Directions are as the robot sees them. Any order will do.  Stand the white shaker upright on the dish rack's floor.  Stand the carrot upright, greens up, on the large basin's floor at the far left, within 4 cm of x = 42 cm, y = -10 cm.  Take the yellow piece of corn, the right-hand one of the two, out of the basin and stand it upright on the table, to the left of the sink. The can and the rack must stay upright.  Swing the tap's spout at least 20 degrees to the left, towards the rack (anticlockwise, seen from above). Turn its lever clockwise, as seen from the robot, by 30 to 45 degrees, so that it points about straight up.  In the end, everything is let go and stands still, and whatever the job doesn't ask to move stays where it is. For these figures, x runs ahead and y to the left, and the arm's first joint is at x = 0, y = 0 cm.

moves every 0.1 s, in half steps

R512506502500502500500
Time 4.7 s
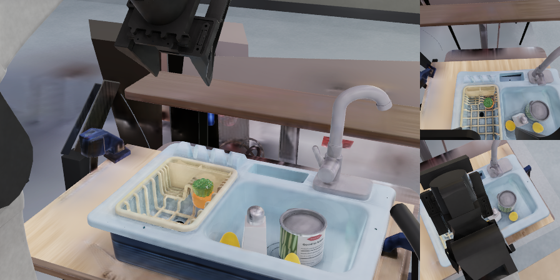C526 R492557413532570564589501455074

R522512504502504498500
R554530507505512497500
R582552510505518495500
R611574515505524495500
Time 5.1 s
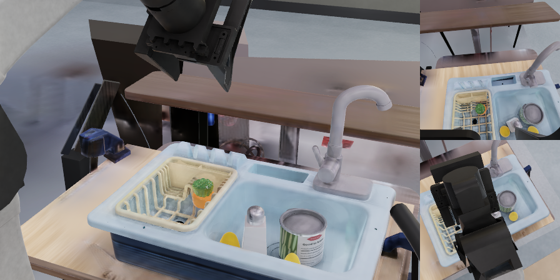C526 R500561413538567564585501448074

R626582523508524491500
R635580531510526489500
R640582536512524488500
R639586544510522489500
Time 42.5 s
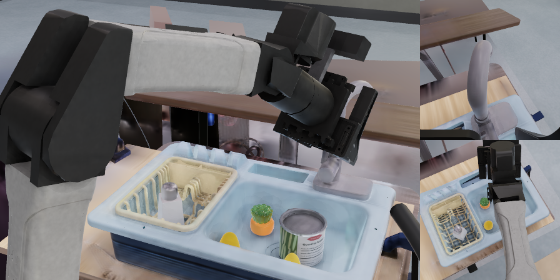C526 R546591426560556557569501427067

R498500500500500502460
R498502500500500502460
R498502500500500502479
R498504498
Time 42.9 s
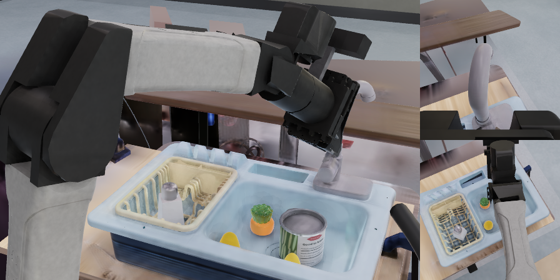C526 R546591427560555558569501427018

R497508495
R497506495
R497506495
R497506495
R497506495
R498506498
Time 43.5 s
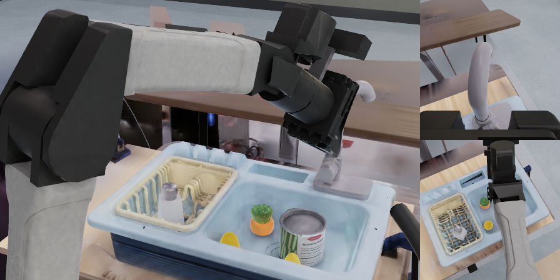C526 R546591426560556558569501427016

R498504498498500500540
R498504500498500500540
R500502500498500500540
R498502500500500500523
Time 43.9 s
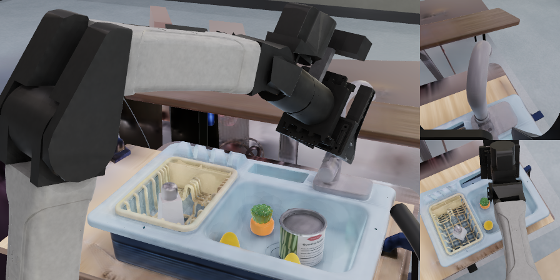C526 R546591426560556557568501427069

R498502502500500500510
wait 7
R493494493498500502500
R486488486495498503500
R465484458488494508500
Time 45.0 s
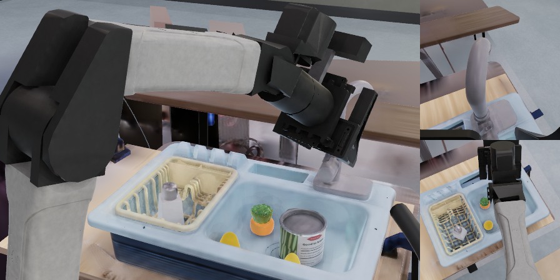C526 R546592425559558556568501427074

R446476432482490513500
R435492404473476516472
R430506383467464517472
R430534375463456518485
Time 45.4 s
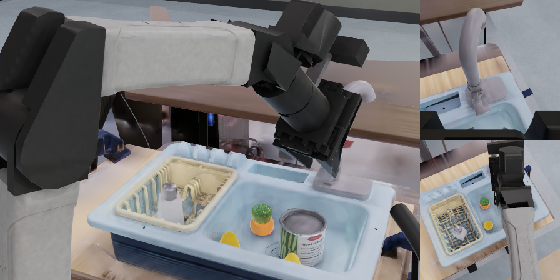C526 R540592412552569551573496432043

R423566376456450523506
R424574396460450524500
R429562413466454521500
R443534440479464515500
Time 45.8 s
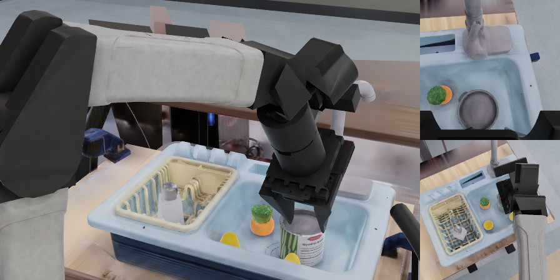C526 R532605396533584542585492448044

R456512458488472508500
R469494479496480501500
R478488486500486500500
R481486491504490501500
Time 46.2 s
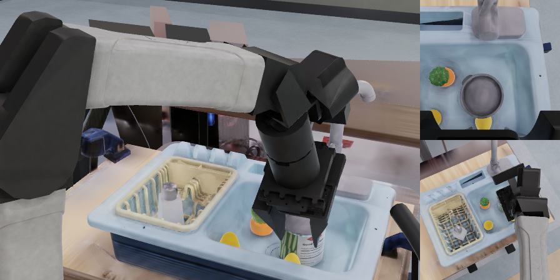C526 R530607393528587540589492455044

R483486495504492501500
R483486495504494501500
R483486495504494501500
R485488495504496501500
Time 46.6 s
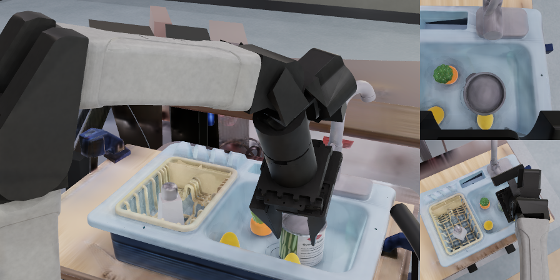C526 R529605393528587542590492457044

R490494496
R496500497
R498504500
hold
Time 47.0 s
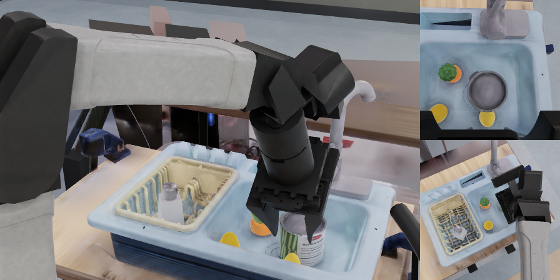C526 R528605392527586543590493458044

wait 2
R502514500497500504500
R502526500495500505500
R502548500492500513500
R502570500487500518500
R504572501487500518500
R502562498489500514500
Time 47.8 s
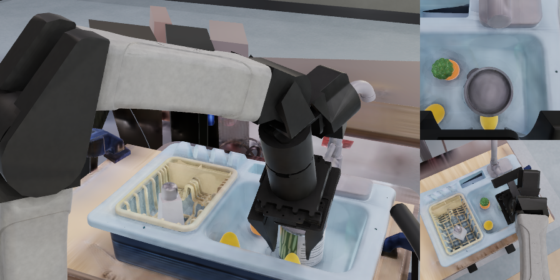C526 R527612392521590539591497458044

R502546498492500511500
R504538501492500509500
R506538501494500509500
R506536501495500507500
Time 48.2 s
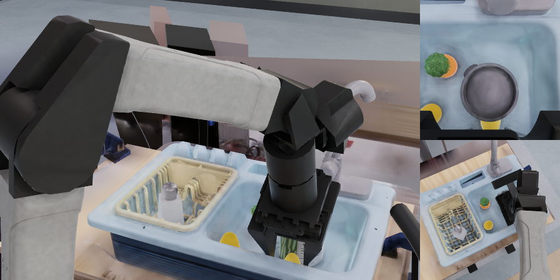C526 R527616392517592536591500458044

R506526503495500505500
R506520503
R506520503
R506518503
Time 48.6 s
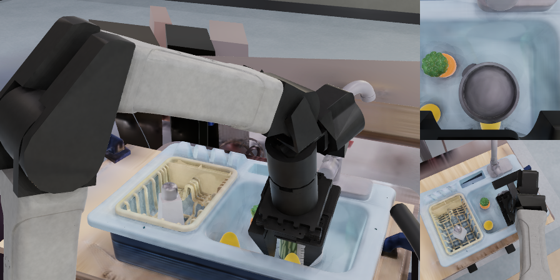C526 R527617391516592536591500458044

R506518503
R506514503
R506506503
R506498503
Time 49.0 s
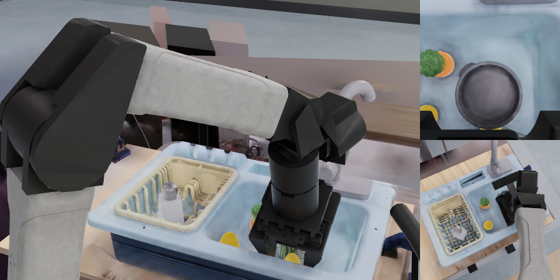C526 R527619391514593535591501458044

R506498503
R506498503
R506498503
R506498503
R506498503
R506496503
R506496501
R506494501
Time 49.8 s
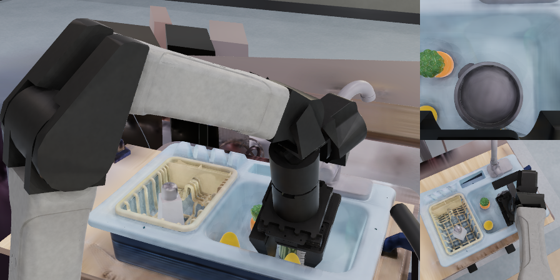C526 R527620392514593534591502458044

R504494501
R504494503502500498460
R504496503502500498460
R502496502502500498470
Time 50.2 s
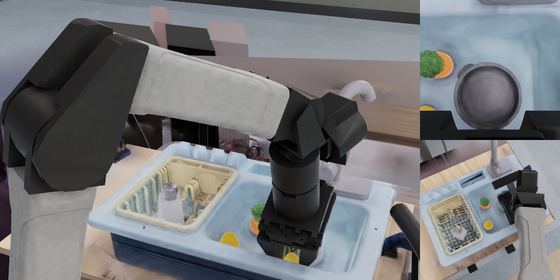C526 R527620392515593534591501458025

R502496502500500498476
R502496500500500498476
R502496500500500498476
R504490499503500496490
R505482497505500495490
R505468495508500491490
R507454493508500487490
R507454493508500487490
R505462495508500489490
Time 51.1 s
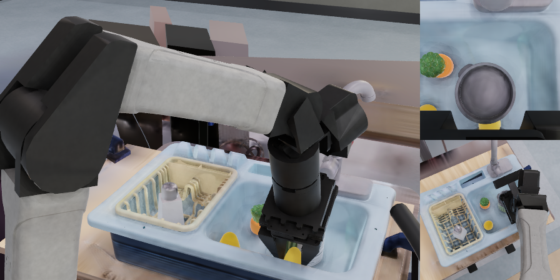C526 R528616391518592536591499458025

R503474496505500493490
R501482496505500495490
R501482496503500494490
R501484496
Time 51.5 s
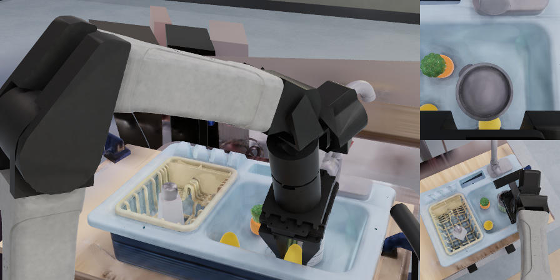C526 R528615391519591537591499458025

R500486498
R500492498
hold
R498504498
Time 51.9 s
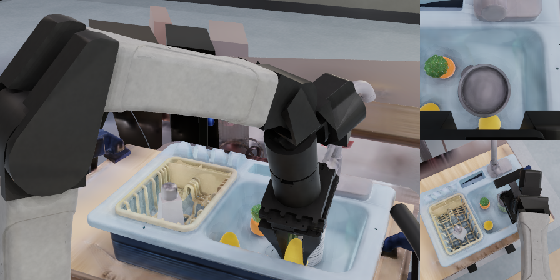C526 R529613391521590538591497458025

R498504498
R498506498
R498504498
R498504498
R496506497
R496504497
R496504497
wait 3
R498488498502500498490
R496474497505500495490
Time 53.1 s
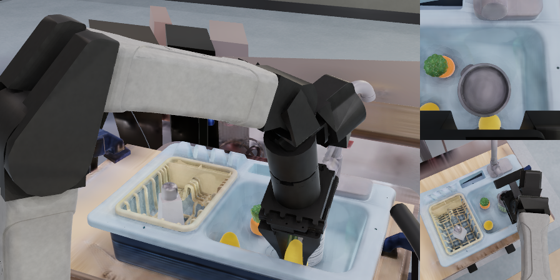C526 R528613391521590538591497458025

R493440495513500486490
R489410494516498476490
R484392497521496471490
R480388501521494469490
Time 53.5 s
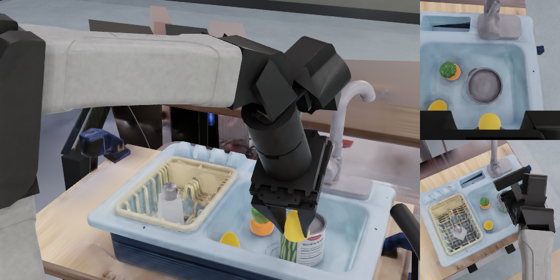C526 R527598389533582546590488457025

R455418517516486478490
R434448533511476486490
R399488560503462496490
R378512573498452502490
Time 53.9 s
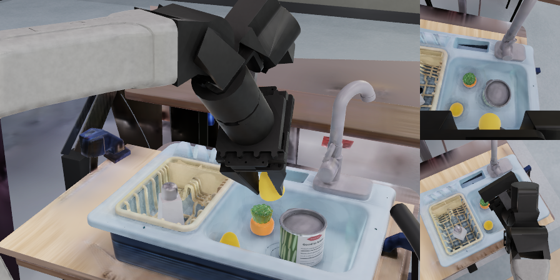C526 R516588395534575557593482468025

R367524579495448503490
R365524577493448503490
R367522577493450503490
R371522578494450501490
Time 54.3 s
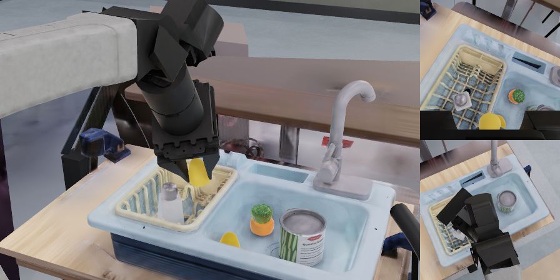C526 R494591408515576563598482498025

R374528576492452501490
R375538578489454502490
R379548583487454504490
R380550587485454504490
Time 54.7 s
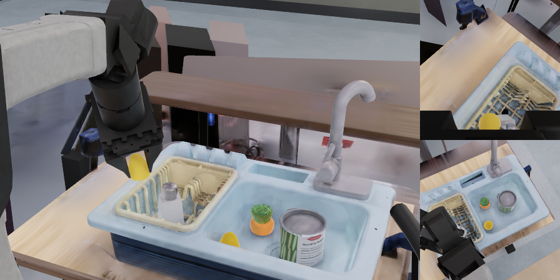C526 R472597419496580560595484527025

R381540592489454502490
R380526600494452501490
R393532592494456501490
R405548581489462504490
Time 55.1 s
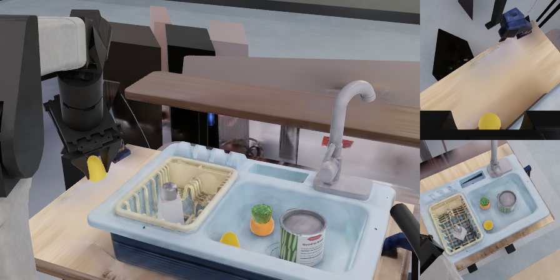C526 R454604432483584551586487550025

R434574554481474505490
R456594535475482506490
R472592520475488504490
R477582516477492504490
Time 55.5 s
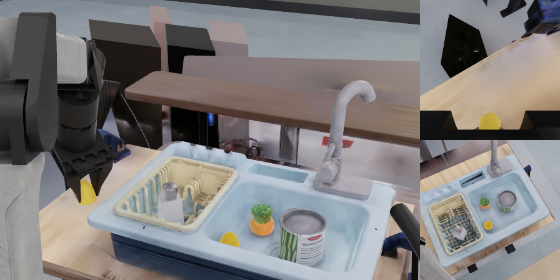C526 R450618435480590538582495557025

R477558516483494505490
R479542517489494506490
R479530517491494505490
R477528514493494505490
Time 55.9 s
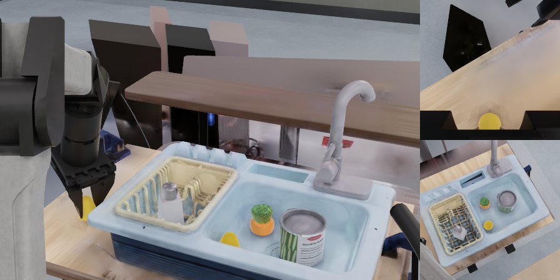C526 R450624435480593532582498557025

R477522514495494505490
R478518512495494505490
R480512513497494506490
R480512513497494506490
R480512513497494506490
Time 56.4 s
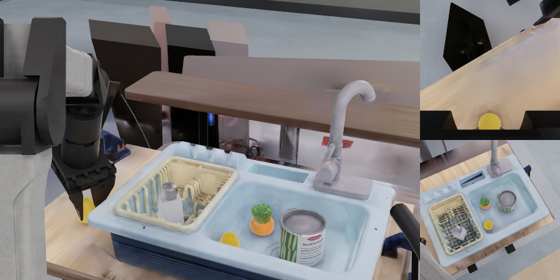C526 R450625435480593531582499558025

R480512513497496506490
R482510509497496506490
R487504504
R494500501
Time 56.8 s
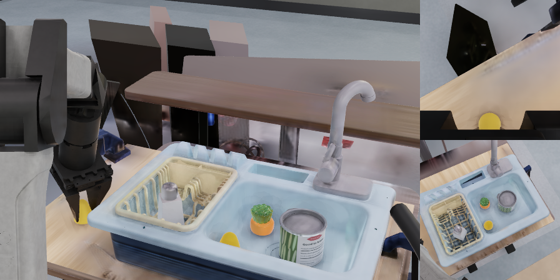C526 R447627437477593529580501560025

hold
hold
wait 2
R500500498498500498532
R500500498498500498532
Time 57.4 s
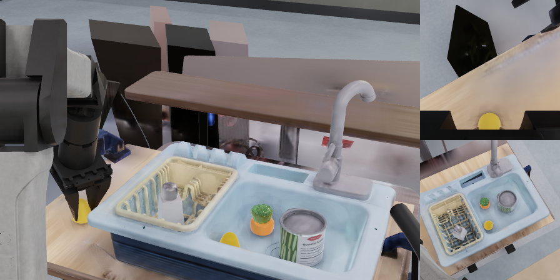C526 R447627437476593529580502560036

R500500498498500498530
R503502496498502500509
R505502497
R505502497
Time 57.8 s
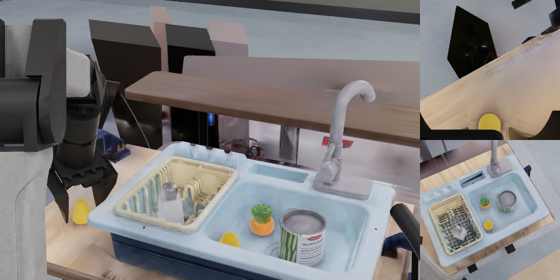C526 R447626437476592530580501560056

R505502497
R505502497
R504490499502502498500
R502478498506500499500
R502448500514500498500
R504416503524502500500
R504382503535502500518
R504360501540502501518
R503370496536502500509
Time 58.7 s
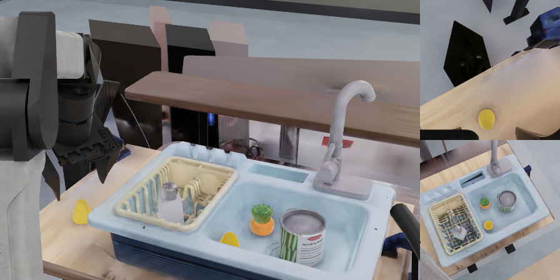C526 R447612438476587543580493560075

R503392492531502499500
R504424490522502500500
R504442490516502499500
R503456492512502500500
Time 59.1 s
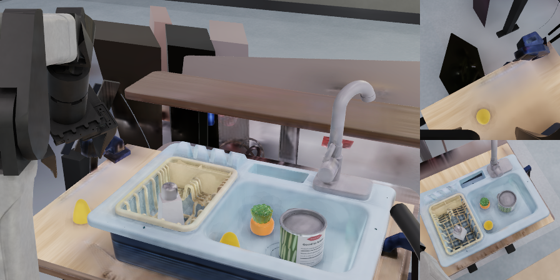C526 R447603438476583551580488559075

R503466492508502499500
R503470494508502499500
R503472492508502499500
R503472494508502499500
R503470494508502499500
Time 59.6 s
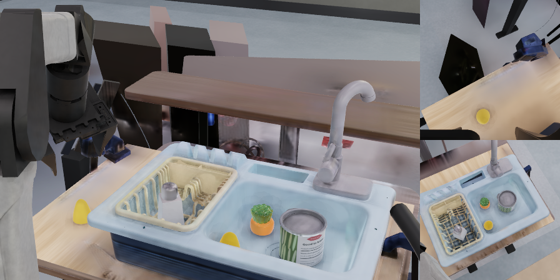C526 R447602438476582551580487559075

R503474494506502499500
R503484494
R503496496
R500504498
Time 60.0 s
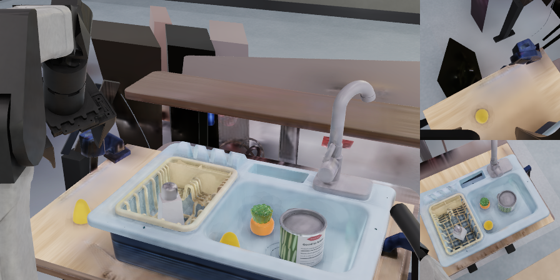C526 R447598438476580554580485558075

R500506498
R500504498
R500504500
R500504500
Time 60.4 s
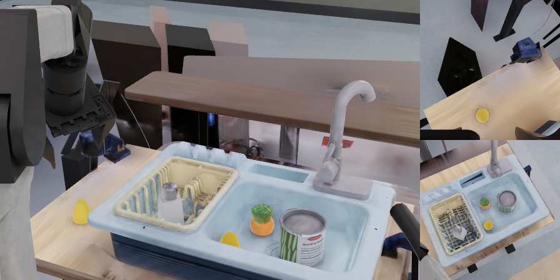C526 R447599437476581554580486558075

hold
hold
hold
hold
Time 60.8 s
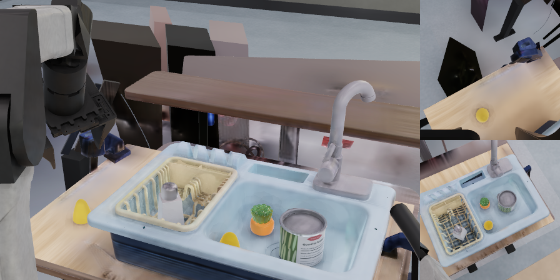C526 R447599437476581554580486558075

hold
hold
hold
hold
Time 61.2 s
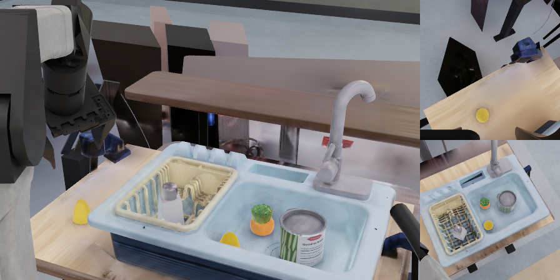C526 R447599437476581554580486558075

hold
hold
hold
hold
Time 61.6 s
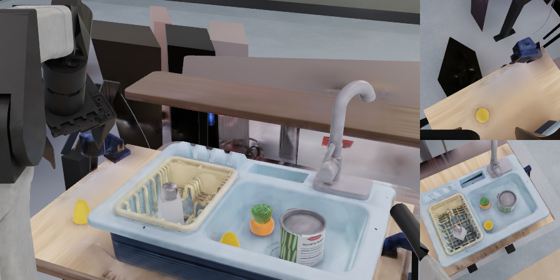C526 R447599437476581554580486558075

done
